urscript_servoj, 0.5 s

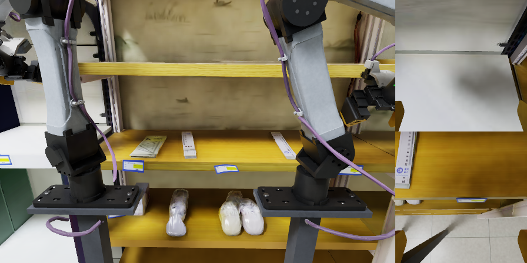R joints -87 67 51 -71 -38 -86, 111 -404 140, 63 0 -78, -1 -100 0, 93. L joints 65 89 74 -42 49 48, 270 510 218, 84 0 -55, 1 -100 1, 93. Camera -414 -8 282, 95 2 -31, 2 -100 0
servoj([-1.5214, 1.1741, 0.8819, -1.2325, -0.6710, -1.4949]) # right
rq_move(0) # right
servoj([1.1322, 1.5562, 1.2938, -0.7295, 0.8536, 0.8422]) # left
rq_move(0) # left

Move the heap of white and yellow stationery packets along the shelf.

servoj([-1.3224, 1.0616, 0.5093, -0.7162, -0.8418, -1.2026]) # right
